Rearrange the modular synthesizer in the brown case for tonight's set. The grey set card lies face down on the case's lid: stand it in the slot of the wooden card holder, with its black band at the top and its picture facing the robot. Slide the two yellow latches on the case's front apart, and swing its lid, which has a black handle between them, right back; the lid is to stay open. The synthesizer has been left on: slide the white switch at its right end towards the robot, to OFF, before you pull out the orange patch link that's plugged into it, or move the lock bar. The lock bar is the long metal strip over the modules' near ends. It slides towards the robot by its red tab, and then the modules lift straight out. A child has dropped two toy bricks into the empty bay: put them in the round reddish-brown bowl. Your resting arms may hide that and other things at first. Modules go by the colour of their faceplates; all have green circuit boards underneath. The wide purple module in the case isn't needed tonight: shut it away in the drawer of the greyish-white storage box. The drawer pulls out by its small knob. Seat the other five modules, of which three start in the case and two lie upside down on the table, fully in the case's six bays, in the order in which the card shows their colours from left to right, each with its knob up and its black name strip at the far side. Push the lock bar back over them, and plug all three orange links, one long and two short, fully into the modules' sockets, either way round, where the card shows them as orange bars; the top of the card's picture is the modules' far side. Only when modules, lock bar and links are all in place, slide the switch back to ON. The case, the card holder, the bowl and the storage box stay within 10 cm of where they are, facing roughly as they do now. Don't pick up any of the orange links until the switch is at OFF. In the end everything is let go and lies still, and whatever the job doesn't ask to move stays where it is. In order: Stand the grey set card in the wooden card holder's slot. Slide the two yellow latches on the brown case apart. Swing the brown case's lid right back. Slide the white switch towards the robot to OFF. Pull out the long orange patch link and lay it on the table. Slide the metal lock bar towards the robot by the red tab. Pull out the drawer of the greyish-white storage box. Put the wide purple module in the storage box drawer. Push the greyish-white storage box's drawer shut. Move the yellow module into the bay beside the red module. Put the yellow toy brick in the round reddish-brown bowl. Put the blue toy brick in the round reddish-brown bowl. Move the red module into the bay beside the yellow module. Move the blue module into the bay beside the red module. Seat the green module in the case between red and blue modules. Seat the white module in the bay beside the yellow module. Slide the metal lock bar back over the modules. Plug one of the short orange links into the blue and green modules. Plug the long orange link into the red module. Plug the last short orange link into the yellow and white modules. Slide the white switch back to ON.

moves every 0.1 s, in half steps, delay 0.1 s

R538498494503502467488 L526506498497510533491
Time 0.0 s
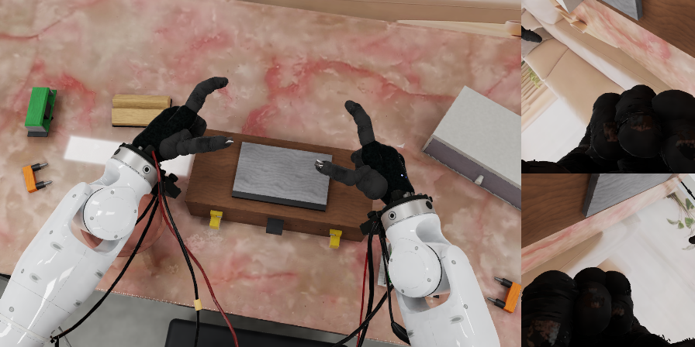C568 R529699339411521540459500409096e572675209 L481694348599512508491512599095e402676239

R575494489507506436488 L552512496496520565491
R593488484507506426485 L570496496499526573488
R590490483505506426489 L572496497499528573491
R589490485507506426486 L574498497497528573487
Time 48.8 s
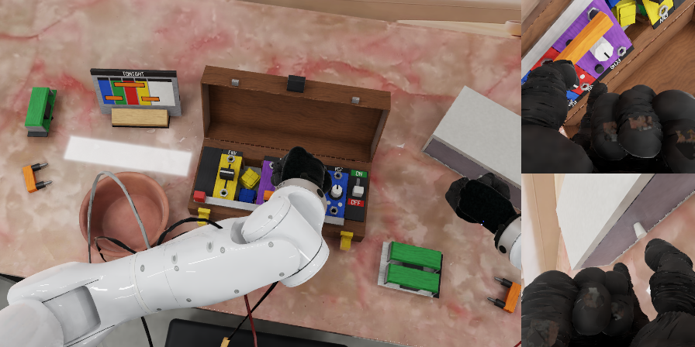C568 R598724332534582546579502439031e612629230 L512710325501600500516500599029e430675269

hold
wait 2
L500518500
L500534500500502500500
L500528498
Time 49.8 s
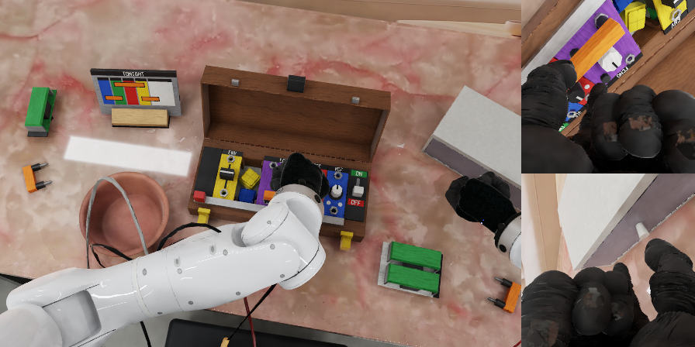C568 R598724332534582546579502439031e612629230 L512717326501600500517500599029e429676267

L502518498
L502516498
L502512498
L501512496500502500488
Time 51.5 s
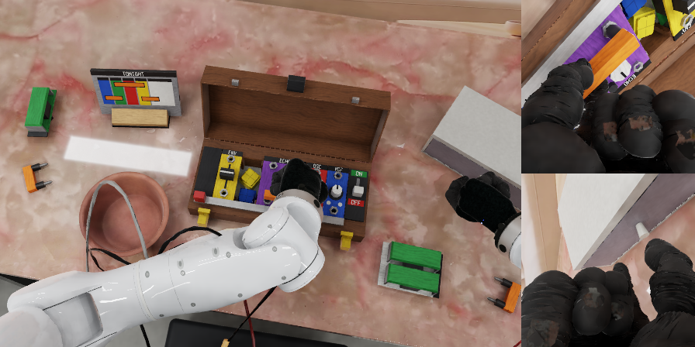C568 R598724332534582546579502439031e612629230 L512720325500600499517501599010e430676266

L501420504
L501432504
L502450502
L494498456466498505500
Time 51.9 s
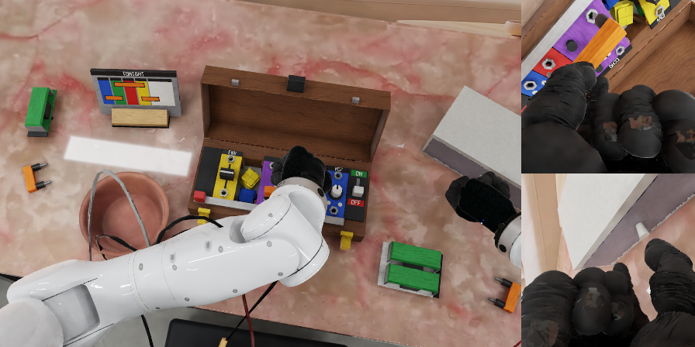C568 R598724332534582546579502439031e612629230 L512706324500600499517501598000e431675269

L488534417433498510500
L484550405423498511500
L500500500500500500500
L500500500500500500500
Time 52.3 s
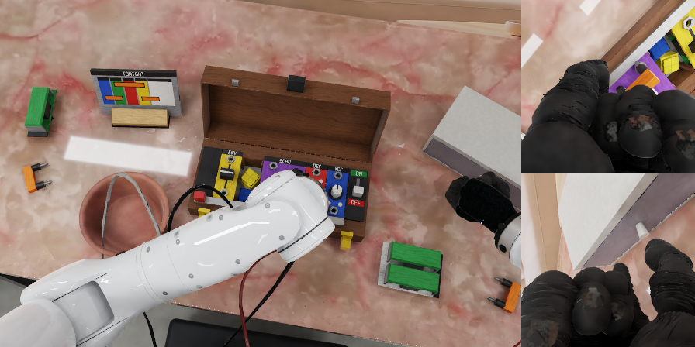C568 R598724332534582546579502439031e612629230 L510712311494593464516536592000e435675269

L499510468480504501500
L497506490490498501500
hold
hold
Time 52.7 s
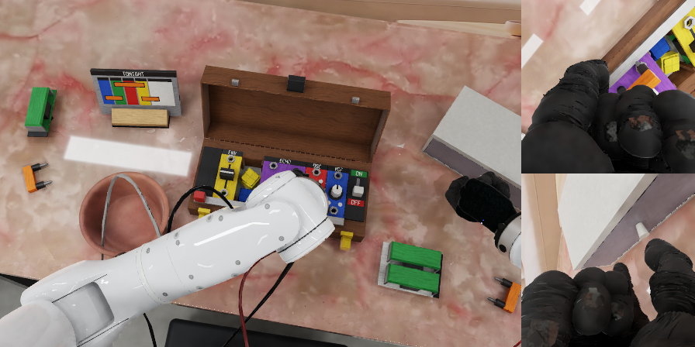C568 R598724332534582546579502439031e612629230 L510713309493591460517540590000e433675269

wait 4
L500488512502532488514
L502476524505564477508
L493470535506570473507
L493468537506570473500
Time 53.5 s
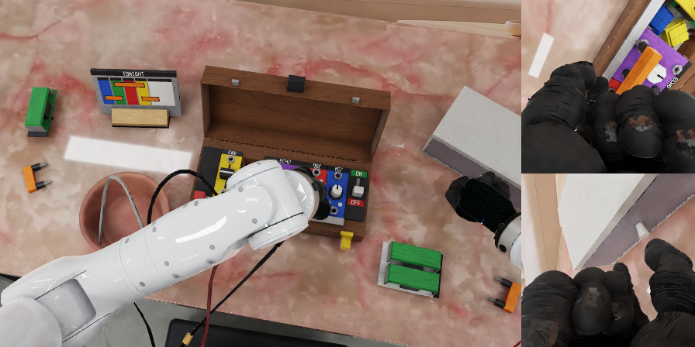C568 R598724332534582546579502439031e612629230 L511709311492593463554535576007e426673271

L492474540506570473507
L494482541506572473506
L492494542506570475508
L492500540506570475506
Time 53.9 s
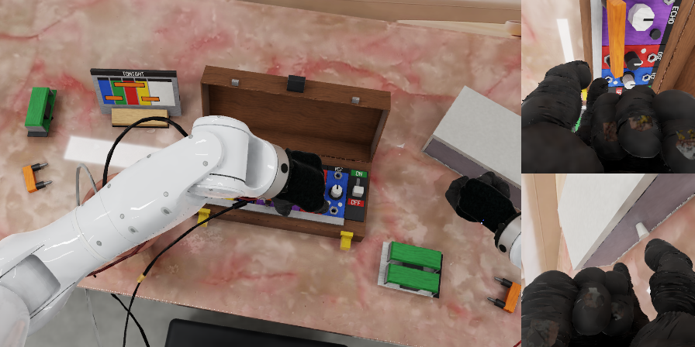C568 R598724332534582546579502439031e612629230 L512706317494595470589519541013e416667277

L493510537504570475509e481422576
L495518535502570473507e489380607
L489526536504584473508e525360618
L482530539504600471506e578352618
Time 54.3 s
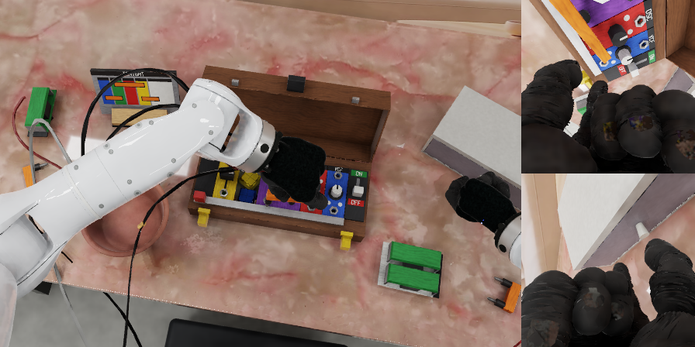C568 R598724332534582546579502439031e612629230 L514707322500597476600501504024e415657287

L470524533503584479500e575378594
L455518525502570488500e561400572
L445510522502554498500e544422552
L448504520502536502500e529448532
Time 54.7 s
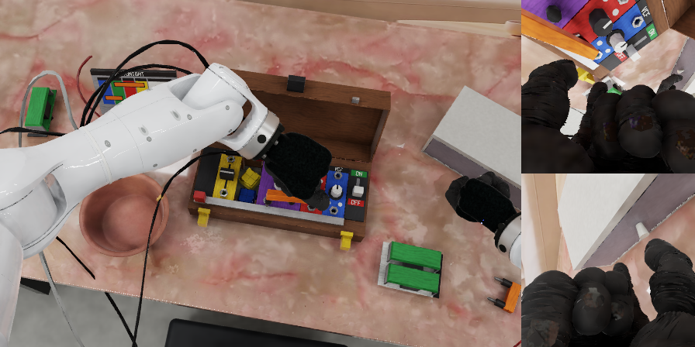C568 R598724332534582546579502439031e612629230 L516710324506597476596488475027e421646297

L470500517501514504500e512474514
L493500505
hold
hold
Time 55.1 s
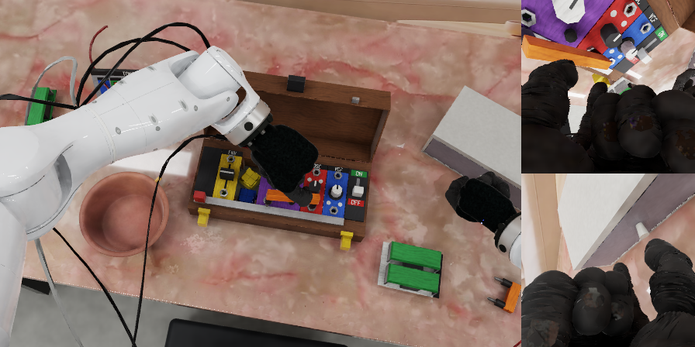C568 R598724332534582546579502439031e612629230 L511710327502597476593490465027e423642300

hold
L506502499499464506500
L512504500498428512500
L511504492496410515500e413574434
L511504492494396517500e425568430
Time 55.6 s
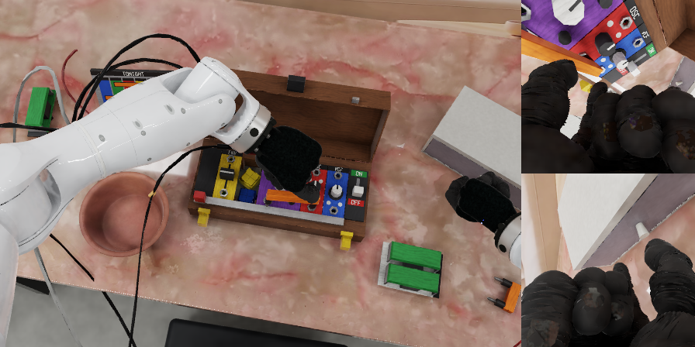C568 R598724332534582546579502439031e612629230 L515711328505597478599493492027e417648295

L504506489491384522500e441568430
L501508482485374524500e467572430
L498510472481370525500e498574434
L499512464479372521500e534572442
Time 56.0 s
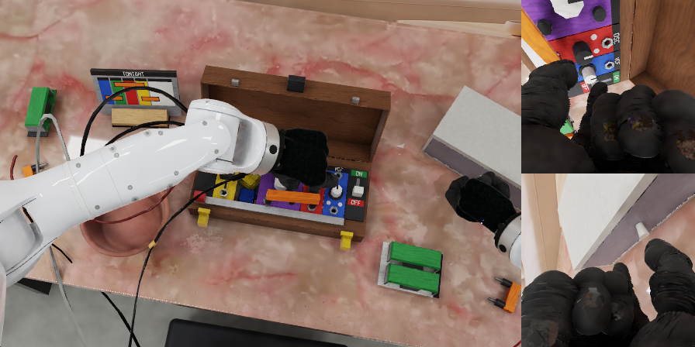C568 R598724332534582546579502439031e612629230 L518711332509598484590499543027e413656288

L508510460480380517500e568564456
L519506465484394513500e595550472
L526504474489406510496
L526508482494416511500
